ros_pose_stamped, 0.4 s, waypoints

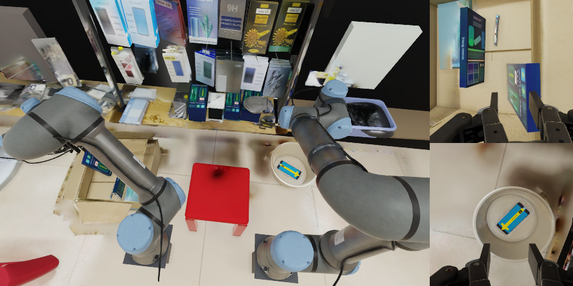R 479 -361 443, 0 0 -100, 97 25 0, 42. L 409 712 250, -15 -35 -92, -10 93 -34, 35. Camera -127 3 1320, 52 3 -85, 10 -99 3
right_pose: {position: {x: 0.4795, y: -0.3605, z: 0.4429}, orientation: {x: -0.613, y: -0.790, z: 0.001, w: 0.002}}
right_gripper: {position: 0.0420}
left_pose: {position: {x: 0.4085, y: 0.7117, z: 0.2497}, orientation: {x: 0.036, y: -0.980, z: 0.177, w: 0.085}}
left_gripper: {position: 0.0354}

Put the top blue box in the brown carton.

right_pose: {position: {x: 0.4795, y: -0.3604, z: 0.4429}, orientation: {x: -0.613, y: -0.790, z: 0.000, w: 0.002}}
right_gripper: {position: 0.0419}
left_pose: {position: {x: 0.4190, y: 0.7359, z: 0.3475}, orientation: {x: 0.028, y: -0.980, z: 0.182, w: 0.076}}
left_gripper: {position: 0.0350}
